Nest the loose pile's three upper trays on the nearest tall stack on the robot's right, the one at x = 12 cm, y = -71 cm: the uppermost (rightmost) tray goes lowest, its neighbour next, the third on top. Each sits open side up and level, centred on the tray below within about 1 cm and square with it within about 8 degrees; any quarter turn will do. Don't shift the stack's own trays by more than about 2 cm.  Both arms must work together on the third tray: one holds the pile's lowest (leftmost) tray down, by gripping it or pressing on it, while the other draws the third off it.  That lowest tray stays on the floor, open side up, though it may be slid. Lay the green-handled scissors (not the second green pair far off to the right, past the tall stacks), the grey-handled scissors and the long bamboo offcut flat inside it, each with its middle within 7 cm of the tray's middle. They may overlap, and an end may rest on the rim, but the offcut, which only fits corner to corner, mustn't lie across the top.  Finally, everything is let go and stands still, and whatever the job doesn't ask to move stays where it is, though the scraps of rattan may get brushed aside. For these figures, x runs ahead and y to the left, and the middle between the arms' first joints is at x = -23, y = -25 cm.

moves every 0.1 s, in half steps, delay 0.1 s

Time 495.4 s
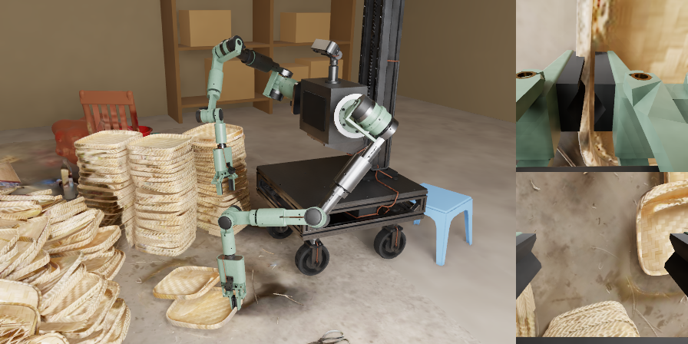C520 R463692694507598481449487415074e457552758 L479762600509599493406511532006e547667596

R461602428485492505500e467618475
R458628423485492507500e468646477
R458646429484494509500e477666483
R459656444485496512500e490674492
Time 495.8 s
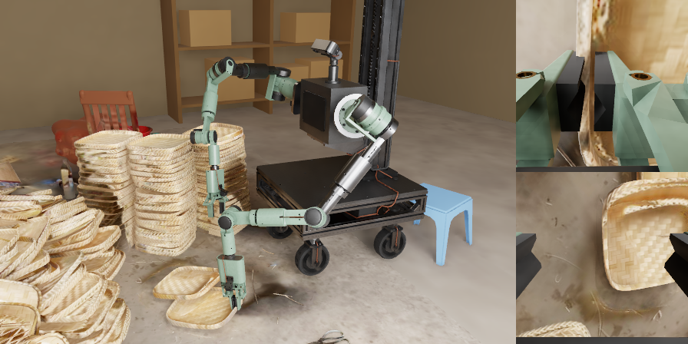C520 R454718677503595469455474415074e452579755 L479762600509599493406511532006e547667596

R463658467487498512500e504670501
R470650489491500512500e514656509
R478634507495502509500e523634513
R486604514497502508500e523602513
